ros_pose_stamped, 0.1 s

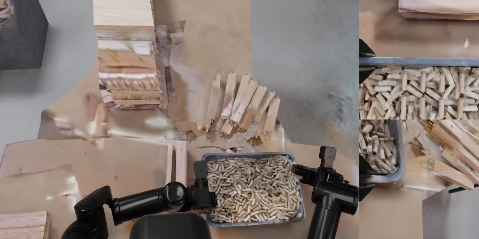R 461 -512 81, 62 22 -75, -2 -96 -29, 11. L 327 -139 78, 7 -16 -98, -1 -99 16, 11. Camera 10 -9 1320, 49 -3 -87, -5 -100 1
right_pose: {position: {x: 0.4614, y: -0.5123, z: 0.0810}, orientation: {x: -0.934, y: 0.057, z: -0.326, w: 0.138}}
right_gripper: {position: 0.0108}
left_pose: {position: {x: 0.3273, y: -0.1392, z: 0.0775}, orientation: {x: 0.996, y: -0.002, z: 0.035, w: 0.082}}
left_gripper: {position: 0.0111}

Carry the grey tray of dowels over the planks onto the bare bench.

right_pose: {position: {x: 0.4635, y: -0.5125, z: 0.0851}, orientation: {x: -0.931, y: 0.054, z: -0.332, w: 0.139}}
right_gripper: {position: 0.0000}
left_pose: {position: {x: 0.3294, y: -0.1405, z: 0.0814}, orientation: {x: 0.996, y: 0.000, z: 0.036, w: 0.085}}
left_gripper: {position: 0.0000}
